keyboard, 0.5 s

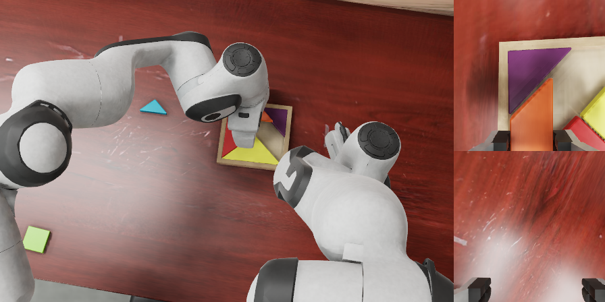R 240 1124 318, -1 100 1, 24 1 -97, 76. L 57 1186 515, 11 99 7, -13 8 -99, 33. Camera 1226, 0 94 33, 100 0 0

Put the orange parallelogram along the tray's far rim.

R> w1 x1 L> d1 f8 w4 q1 x6
